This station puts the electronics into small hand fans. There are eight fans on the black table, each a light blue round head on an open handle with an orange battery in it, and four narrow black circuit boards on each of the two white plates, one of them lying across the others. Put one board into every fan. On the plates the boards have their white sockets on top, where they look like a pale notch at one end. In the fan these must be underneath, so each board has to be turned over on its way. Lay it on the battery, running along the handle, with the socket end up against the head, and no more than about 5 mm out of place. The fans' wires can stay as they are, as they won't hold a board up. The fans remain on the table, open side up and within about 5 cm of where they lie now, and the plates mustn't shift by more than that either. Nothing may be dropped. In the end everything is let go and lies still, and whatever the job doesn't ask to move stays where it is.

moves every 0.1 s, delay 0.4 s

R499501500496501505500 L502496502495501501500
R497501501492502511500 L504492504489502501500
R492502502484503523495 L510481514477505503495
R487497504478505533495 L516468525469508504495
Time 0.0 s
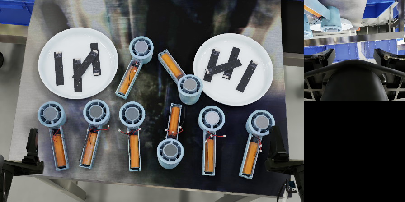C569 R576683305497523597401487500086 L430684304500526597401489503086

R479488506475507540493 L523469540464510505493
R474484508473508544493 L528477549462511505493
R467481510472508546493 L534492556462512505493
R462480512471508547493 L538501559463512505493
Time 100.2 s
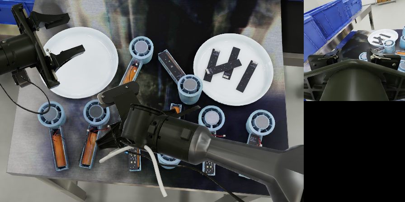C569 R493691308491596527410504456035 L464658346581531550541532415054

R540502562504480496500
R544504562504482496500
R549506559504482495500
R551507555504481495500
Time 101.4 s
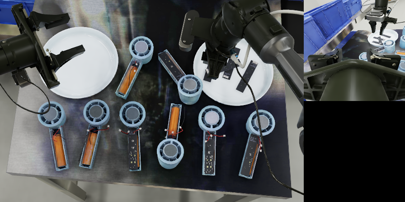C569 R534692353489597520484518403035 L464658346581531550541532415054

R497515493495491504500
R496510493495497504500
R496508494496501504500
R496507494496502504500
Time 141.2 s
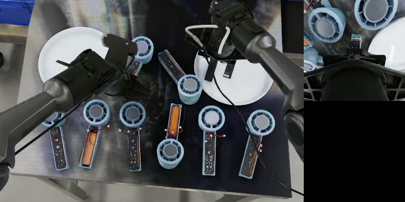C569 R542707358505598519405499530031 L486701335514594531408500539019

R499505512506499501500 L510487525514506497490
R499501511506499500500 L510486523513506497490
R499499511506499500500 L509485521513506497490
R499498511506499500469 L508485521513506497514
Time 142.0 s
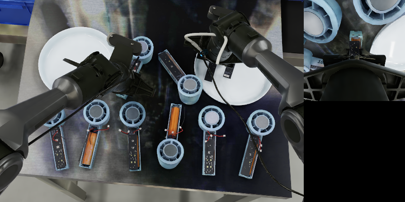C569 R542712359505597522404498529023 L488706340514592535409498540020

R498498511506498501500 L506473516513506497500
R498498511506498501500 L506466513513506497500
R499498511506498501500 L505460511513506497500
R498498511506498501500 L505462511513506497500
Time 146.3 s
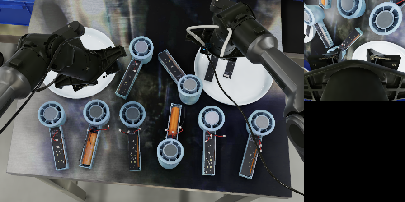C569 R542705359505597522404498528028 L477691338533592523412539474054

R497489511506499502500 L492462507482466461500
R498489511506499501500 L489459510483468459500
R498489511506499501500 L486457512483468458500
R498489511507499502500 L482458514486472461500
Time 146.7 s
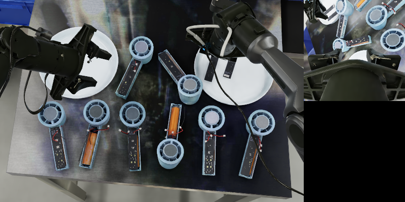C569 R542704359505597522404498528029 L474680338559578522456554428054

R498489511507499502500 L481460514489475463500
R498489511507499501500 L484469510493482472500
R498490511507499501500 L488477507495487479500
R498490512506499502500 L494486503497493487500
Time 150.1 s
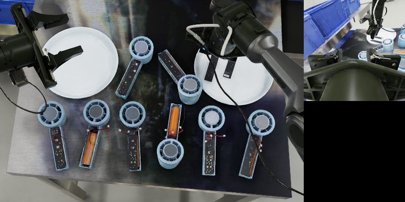C569 R542704359504598522404498528029 L463658346581532548539531413054

R497513509503501502500
R499510510504500501500
R500506510505500501500
R500504510505500501500
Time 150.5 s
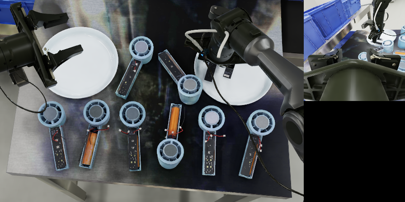C569 R542710356505598517405499530029 L463657346581531549540531414054

R499504509505500501500
R499504508505500501500
R499504508505500501470
R499504509504499501470
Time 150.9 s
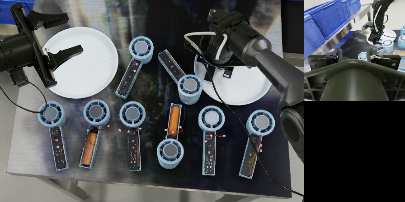C569 R541713356504599516405499531029 L463657346582532549540530413054

R499505509504499501482
R499505508504499501482
R499505508504499501482
R499505508504499501490
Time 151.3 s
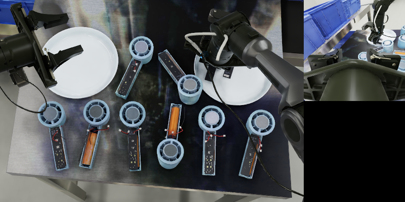C569 R542713357504598517405498531019 L463658346582532549540530413054

R499505508504499501490
R499505508504499501490
R499505508504499501490
R499505508504499501490
R499505508504499501490
R499505508504499501490
R499505508504499501490
R499505508504499501490
R499495508504499501507 L507505497499502500500
R499485508504500501500 L515509495498504501500
R497475507504502505500 L533515484496511501500
R496466506504505508500 L548519474495517502500
R491457506505512518500 L556522463495521503500
R487453506506519527500 L559523456495523504500
R481449504504525536500 L552521455496521504500
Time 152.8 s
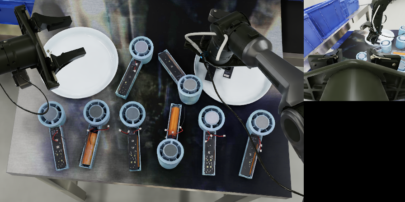C569 R542713357504598517405498531019 L464659345582532547539529412054

R476447501502528541500 L545520458497519504500
R464454488497522541500 L530515469498514503500
R454460477493516541500 L520512478499510503500
R444467464488509539500 L510508488501506503500
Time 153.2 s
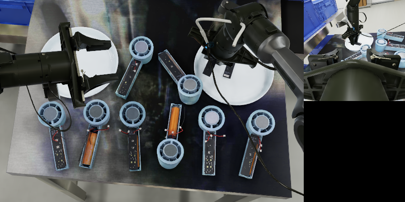C569 R539702355488598516412482545019 L484665332591535523516521404054

R438470455485504539500 L505505493501504503500
R441470453482504538500 L501504496502502502500
R445470452479506538500 L501504497502502502500
R455472459473511537500 L501504497
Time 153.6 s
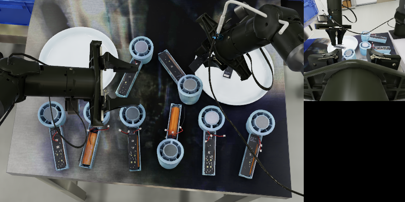C569 R531691349457589516436458565019 L494669323593536509502518402054

R463475466469515537500 L501503498
R473479478469517533500 L501503498
R480481486470518530500 L500503498
R487484495478515523500 L500503498
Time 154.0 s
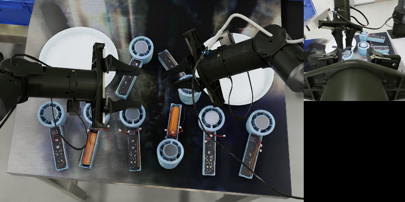C569 R511684330424565501461453579019 L495669322593537507500518402054

R492485499484511517500 L501502498
R494486501491506512500 L501502498
R495487500495503509500 L500503498
R495487500497501508500 L501502498
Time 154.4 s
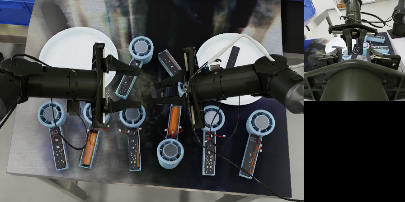C569 R503682321409540501490474596019 L495670322593537507500518402054

R495488499497501507500 L501502498
R495488499498501507500 L501503498
R496488499497501507500 L501502498
R496488500498500507500 L500502498
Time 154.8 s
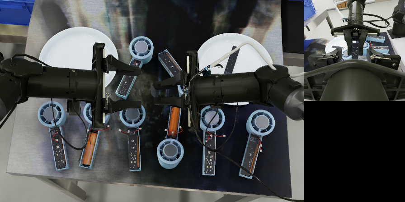C569 R502681321406535505498482598019 L495670322593537507500518402054

R496489500498500507500 L500502498
R496489500498500507500 L501502498
R496489500498500507500 L501502498
R496489500498500507500 L500502498
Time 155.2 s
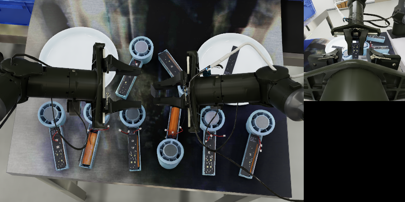C569 R502681321406534505499482598019 L495670322593537507500518402054

R495489500497500507500 L501502498
R496491500498500506500 L501502498
R497493500498501505500 L501502498
R497493501498501504500 L501502498
R497494500498501504500 L501502498
R497494500498500504500 L500502498
R497494500498500504500
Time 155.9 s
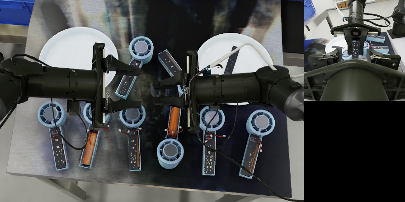C569 R502680321405532505499482598019 L495670322593537507500518402054

R497494500498500504500
R497494500498500504500
R497494500498500504500
R498495500498500503500
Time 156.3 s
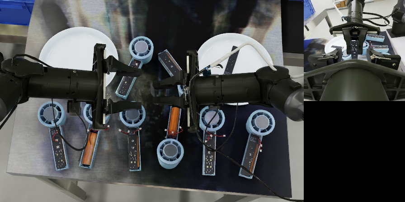C569 R502680321405532505499482598019 L495670322592538506499518402054

R498497501
R499498501
hold
hold
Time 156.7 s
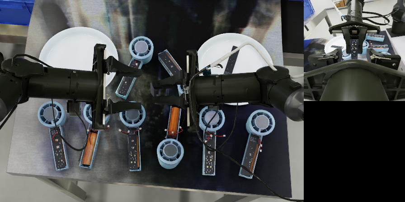C569 R502679321405530505499483598019 L495670321592538506499519402054

hold
hold
hold
hold
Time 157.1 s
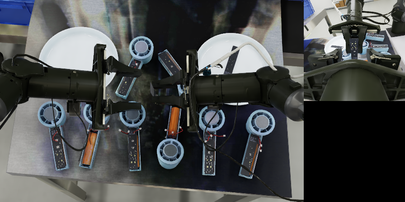C569 R501678321405530505500483599019 L495670321592538506498519402054

hold
hold
hold
hold
hold
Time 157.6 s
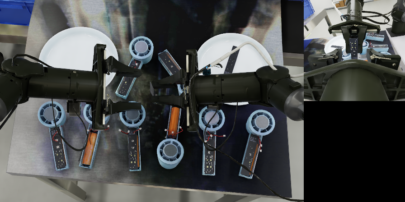C569 R501678321404529504500484599019 L495670321592538506499519402054

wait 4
L502497501499499500500
L505494503
L510494504497498501500
L513494505496498501500
L513496505496498501500
L512497506497498500500
L508500505498498500495
L505501505499498500495
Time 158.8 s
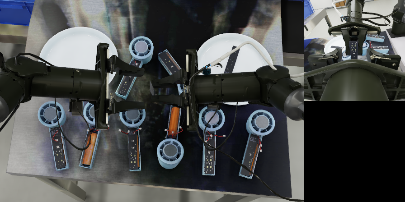C569 R501678321404529504500484599019 L497669322592539506499518402054

L503501506499498499493
L503501505499498499493
L502500505499499499493
L502500505499499499493
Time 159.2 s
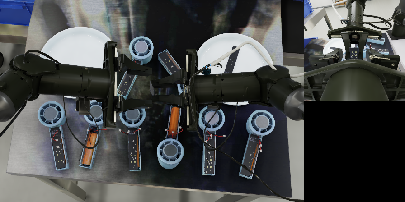C569 R501678321404529504500484599019 L501668322591540506499516401051

L502500505499499499493
L502500505500499499493
L502499505500499499493
L501499505500499499493
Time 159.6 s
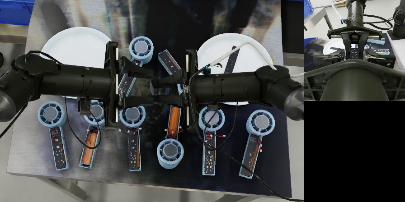C569 R501678321404529504500484599019 L501669322591540506499516401041

L501499505499499499493
L501499505499499499493
L501499504499499499493
L501499504499499499493
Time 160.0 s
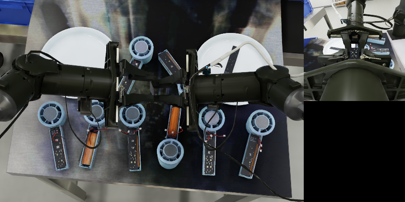C569 R501678321404529504500484599019 L501669322591540506499516401030

L501499504499499499493
L501499504499498499493
L501499504499498499495
L501499504499499499495
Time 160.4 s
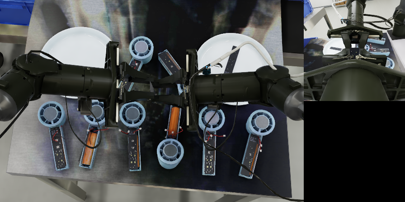C569 R501678321404529504500484599019 L501669322591540506499516401021

L501499504499499499507
L501499504
L501499504
L501499504
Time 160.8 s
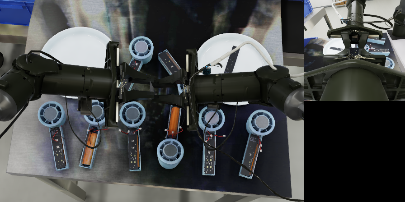C569 R501678321404529505500484599019 L501669322591540506499516401019

L501499504
L501499504
L500499503
L500499503
L500499502
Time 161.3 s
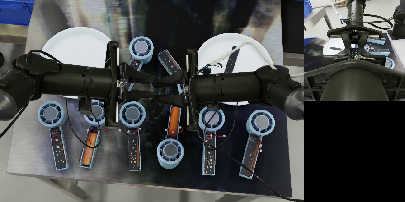C569 R501678321404529505500484599019 L502669322591540506499516401019

L500499502
L500499502
L500499502
L500499502
L500499502
L500499502
R499500499500500500517 L500499502
R499500499500500500517 L500499502
R500500499501500500510
R502500502
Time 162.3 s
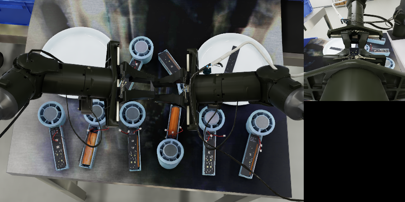C569 R501678322404529505500484599019 L502669322592540505499516401019

R502501502 L499501498
R502501502 L499501498
R502500502
R502501502 L500501498
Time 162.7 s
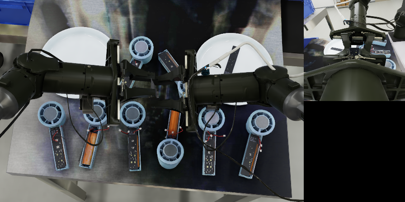C569 R501678321404529504499484599035 L502669323592539506501515401019

R503501502 L499501498
R503500502 L499501498
R507500503501500498500 L496501492500502502500
R512500504502500496500 L494502485500504504500
R522507509508496487500 L494508467498510509500
R530515515513494479500 L495514450497515513500
R542525526521491468500 L493524432496520520500
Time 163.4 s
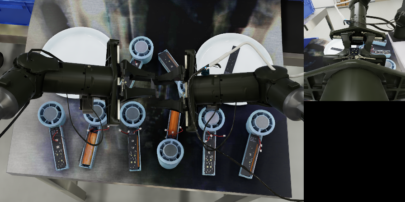C569 R501678321404529504499483599035 L502669323592539506501515401019

R550533534526489461500 L491532421497523526500
R558529541531488456500 L483536422501524530500
R564523546533488455500 L474538428504524532500
R567523551532487454500 L465537441512524533500
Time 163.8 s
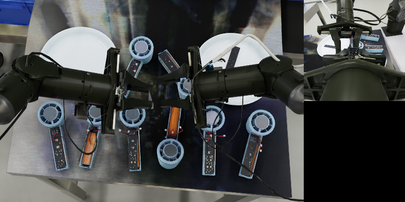C569 R506680322409541499487475596035 L501671315588548498491514401019

R568524555532487453500 L458536451518525533500
R565532557529483453500 L454531469527527531500
R561538558527478453500 L452526483533529529500
R551537558524476457500 L455521502539530526500
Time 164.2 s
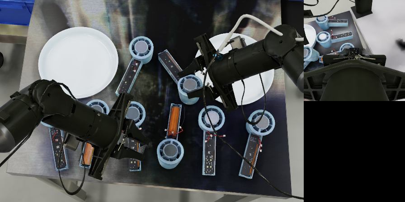C569 R522686331435576500452460578035 L497679290566572479461509408019

R543531558523475462500 L458518515542530523500
R531519550520481472500 L462519528544531522500
R522508542517485480500 L466521535544532522500
R515499534515491489500 L473524539543536521500
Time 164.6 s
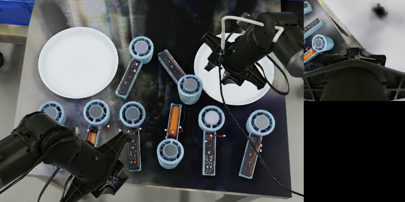C569 R541697342478597507419478554035 L484686277535593485430515430019

R510494530514494494500 L480526541542540521500
R508492528514496497500 L489522537538541518500
R507492527514497497500 L496518533534540516500
R507492527513497498500 L503511525526533512500
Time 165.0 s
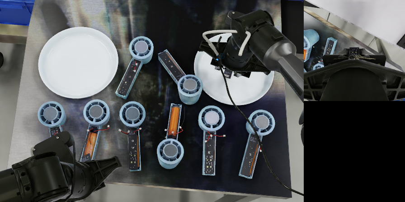C569 R549706349503599511406499535035 L471691279511598516408516464019

R508492526513497498500 L506506519520526509500
R508492526513497498500 L506502515514518506500
R508492526513497498500 L506501513510513505500
R508492526513497498500 L506501512509511504500
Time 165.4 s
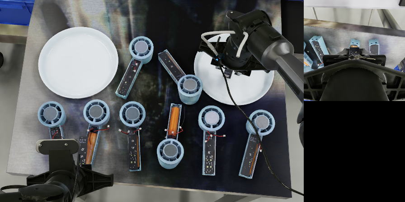C569 R549706350505599512406501533035 L465699286505589544400504504019

R508492526513498498500 L506500512508510504500
R508492525513498498500 L505500512508510504500
R508492525513498498500 L505500512508510504500
R508492526513498498500 L505500511508510505500
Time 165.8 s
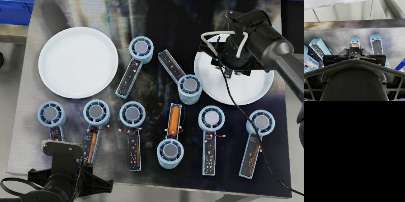C569 R549706350505599512405501532035 L465700288508586550401501514019

R508492525513498498500 L505500511508510505500
R508492525513498498500 L505500512508510505500
R508492525513498498500 L504500512508510504500
R508492525513498498500 L504500512508510504500
R508492525513498498500 L505500511508510504500
R507492522511498498500 L505500511508510504500
R505493517509498499500 L505500511508509504500
R503495512506499500500 L505500512508509504500
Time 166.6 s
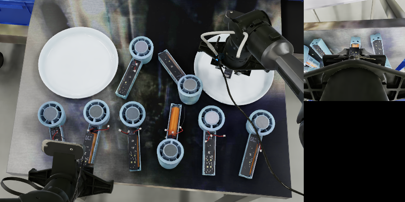C569 R549706350505599513405500532035 L466700287509586550401501516019

R502495510505500500500 L504500512508509504500
R502495510505499500500 L504500512508509504500
R502495510505499500500 L505500512508509504500
R502495510505499500500 L505500512508509504500
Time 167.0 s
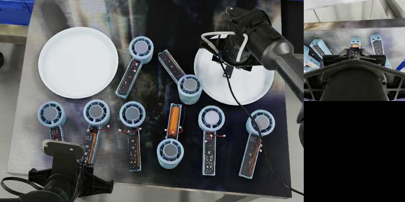C569 R550706354506598518405501530035 L466700287509586550401501516019

R501495510505499500500 L505500511508509504500
R502495510505499500500 L505500511508509504500
R501496508505500500500 L504500512508509504500
R501496507504500501500 L504500512508509504500
R501496507504500501500 L504500512508509505500
R501496506503500500500 L505500512508509505500
R500496506503499500500 L505500512508509504500
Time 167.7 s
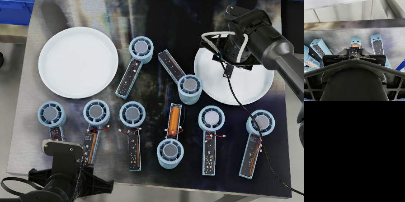C569 R550706354507598519405501530035 L466700287509586550401501516019

R500496506503499501500 L505499512508509504500
R500496506503499501500 L505499512508509504500
R500496506503499500500 L505500512508509504500
R500496505503500500500 L505500512508509504500
R500496505503500501500 L505500511508509504500
R500496505503500501500 L505500511508510505500
R500502503502501501500 L504502515509510505490
R500509500500503502500 L504503518510510505490
R501516498499505502500 L504508522511512506490
R501521496498506502500 L505511525511513507490
R501522498498505502500 L505512524510514507490
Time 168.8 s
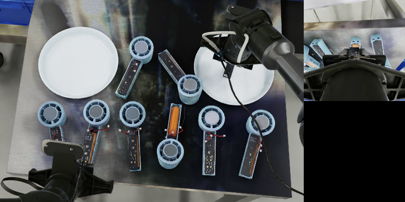C569 R551705355507598520405500530035 L466700287509586550401501516019

R501520499499503502500 L506511521508514507490
R500516502 L505509517507512506490
R500513503 L505507513506511505490
R500509503501501501500 L503506511506510505490
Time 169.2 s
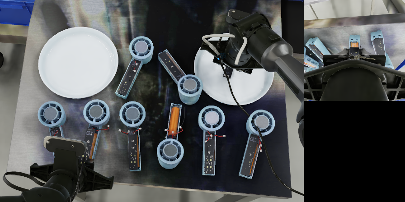C569 R551708353507598518406501533035 L466702291509585553402499517019

R500506502 L503506509505510505490
R500506502501501500465 L503505509505510506514
R500506502501501500465 L502505508505510506512
R499506502501500501480 L502504508506510506507
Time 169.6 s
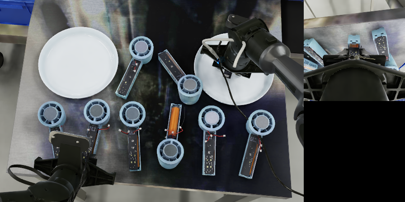C569 R552713353507598517406501535035 L466705294509584554402497520019

R500507501501500500482 L503504508506510505500
R499507501501500500482 L504498508506510504500
R499507501501500500482 L505492507507510504500
R500507501 L505484505507510504500
